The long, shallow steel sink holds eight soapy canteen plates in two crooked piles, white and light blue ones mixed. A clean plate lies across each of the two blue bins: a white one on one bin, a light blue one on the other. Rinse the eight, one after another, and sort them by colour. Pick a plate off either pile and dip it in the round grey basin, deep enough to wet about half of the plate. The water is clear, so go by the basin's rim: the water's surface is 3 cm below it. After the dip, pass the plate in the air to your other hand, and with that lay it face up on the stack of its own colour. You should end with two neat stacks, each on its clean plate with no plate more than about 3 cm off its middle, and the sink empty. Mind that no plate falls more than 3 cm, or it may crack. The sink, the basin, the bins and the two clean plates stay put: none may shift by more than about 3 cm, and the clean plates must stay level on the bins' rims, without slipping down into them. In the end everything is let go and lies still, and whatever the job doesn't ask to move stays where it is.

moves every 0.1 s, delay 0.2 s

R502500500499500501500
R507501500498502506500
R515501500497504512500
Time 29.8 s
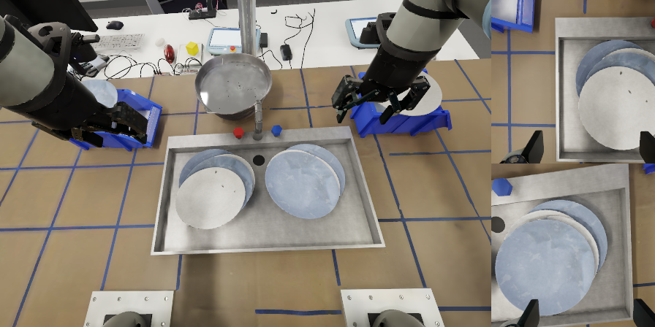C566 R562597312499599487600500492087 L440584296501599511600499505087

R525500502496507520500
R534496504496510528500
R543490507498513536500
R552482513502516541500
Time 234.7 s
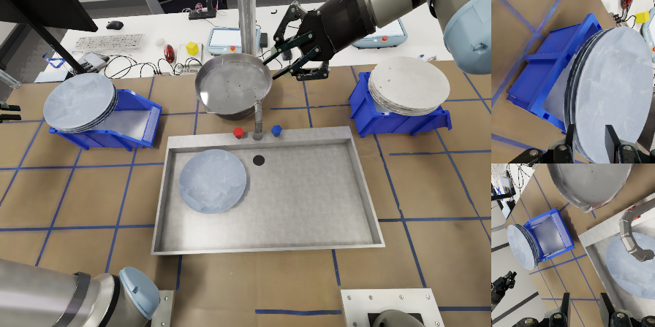C566 R512574333425566509557571457031 L323613344554571545556430543031

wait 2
R499506498501499499500
R497523493505496497500
R495548485510491495500
R492574474516486493500
R490593462521481491500
R490605452523479490500
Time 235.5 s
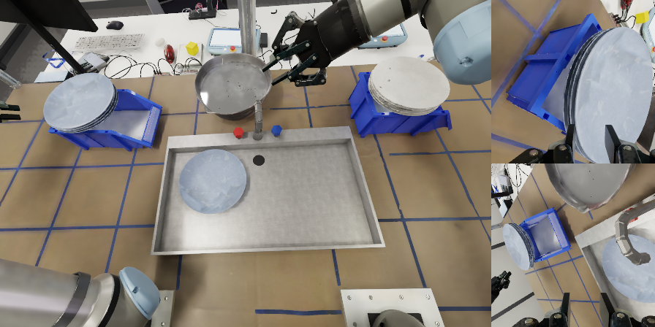C566 R512582331426567509560571463031 L323612344554571545556430543031

R491605445524478489500
R493595445522480490500
R495573453517484492500
R497548467512489495500
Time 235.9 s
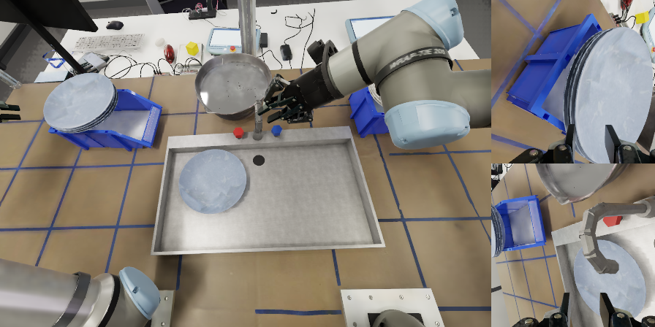C566 R509607320431571510570570488031 L323612344554571545556430543031

R498528479507493497500
R499514489504496498500
R500506495
R500502497
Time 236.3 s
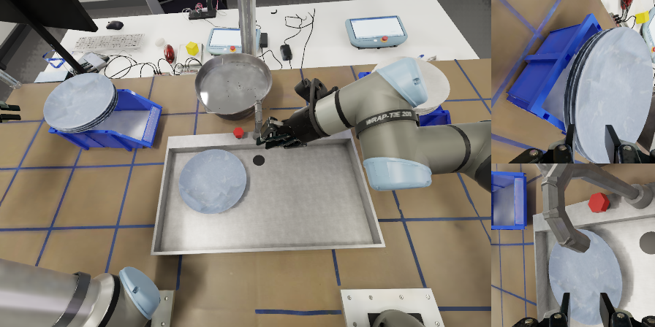C566 R509618312433573510574568501031 L323612344554571545556430543031

hold
hold
R497511501499499501500
R490542502497498504500
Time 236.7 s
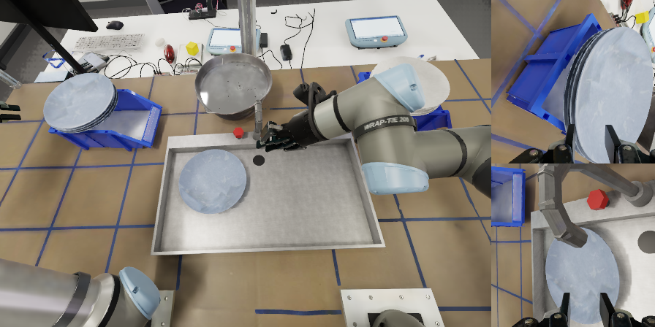C566 R509619311433574510574567502031 L323612344554571545556430543031

R482581498494496508500
R475614490492494511500
R479598489493495510500
R479600480493495510500
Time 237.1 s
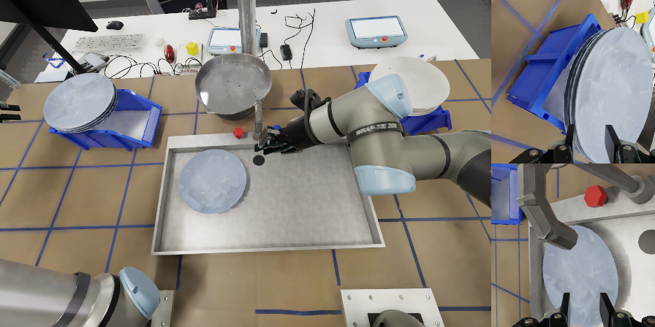C566 R506630312430571507572570502031 L323612344554571545556430543031

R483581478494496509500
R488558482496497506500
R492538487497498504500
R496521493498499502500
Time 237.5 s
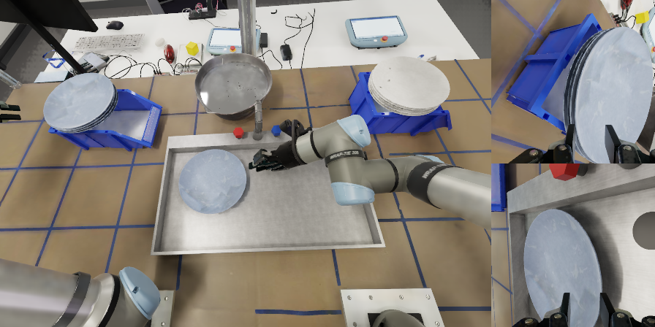C566 R501653307425566500566575502031 L323612344554571545556430543031

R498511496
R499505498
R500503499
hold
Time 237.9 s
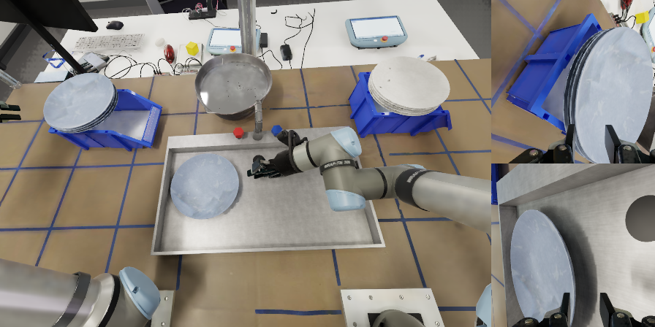C566 R500658305424565499565576501031 L323612344554571545556430543031

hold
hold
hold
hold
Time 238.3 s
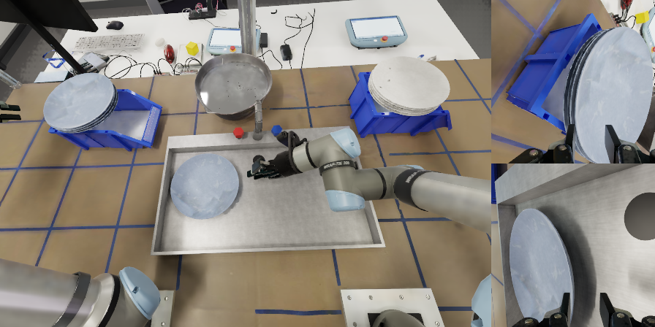C566 R500658305423564498564577501031 L323612344554571545556430543031

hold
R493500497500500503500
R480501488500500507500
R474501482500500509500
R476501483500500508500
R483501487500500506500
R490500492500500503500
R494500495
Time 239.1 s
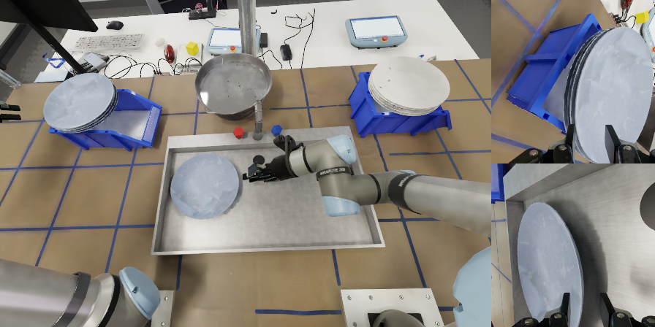C566 R495658302419559499559581501031 L323612344554571545556430543031

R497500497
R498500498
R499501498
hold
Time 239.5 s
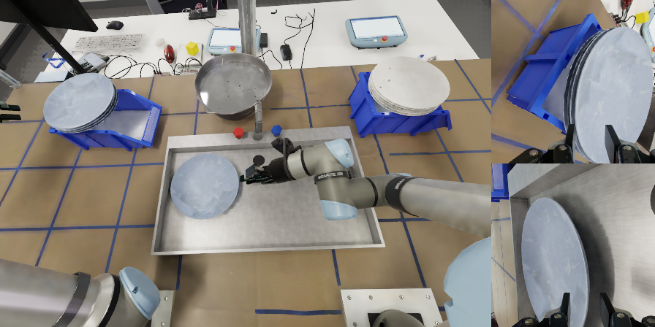C566 R494658301419558499558581501031 L323612344554571545556430543031

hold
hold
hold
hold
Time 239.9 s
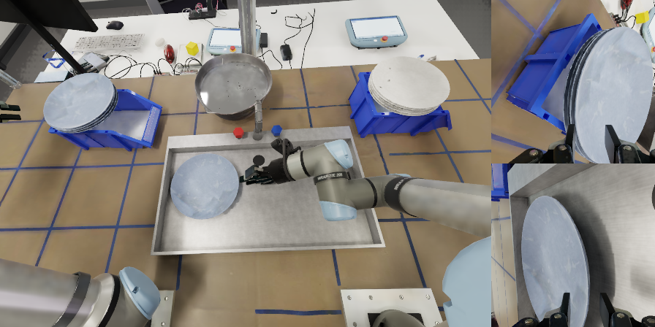C566 R493659301419558499558581501031 L323612344554571545556430543031

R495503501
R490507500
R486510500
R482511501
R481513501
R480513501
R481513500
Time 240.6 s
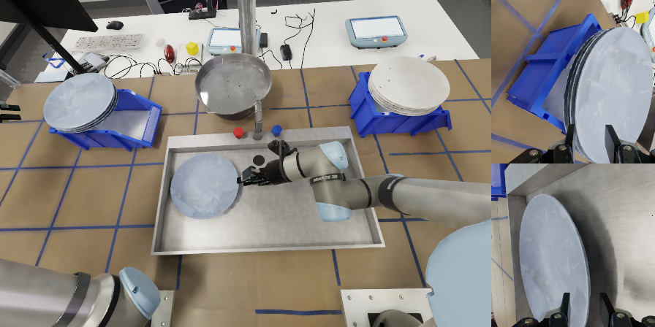C566 R490661300419558498558581501031 L323612344554571545556430543031

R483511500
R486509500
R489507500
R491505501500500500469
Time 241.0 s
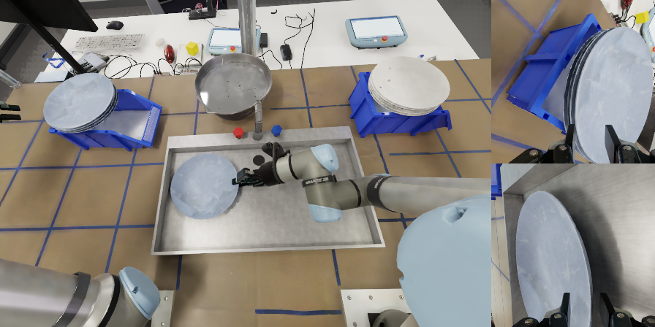C566 R486664300419558498558581501031 L323612344554571545556430543031

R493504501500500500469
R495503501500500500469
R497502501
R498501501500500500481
